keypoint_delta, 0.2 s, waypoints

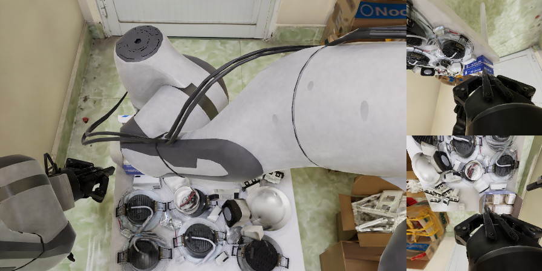R -79 705 386, 3 99 10, -100 3 3, 6. L -219 758 327, 50 67 55, -74 0 67, 0. Camera 848, 0 87 49, 100 0 0

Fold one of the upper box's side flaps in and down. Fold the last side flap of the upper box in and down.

R527501481489499510500498508 L476492508507494501506494501
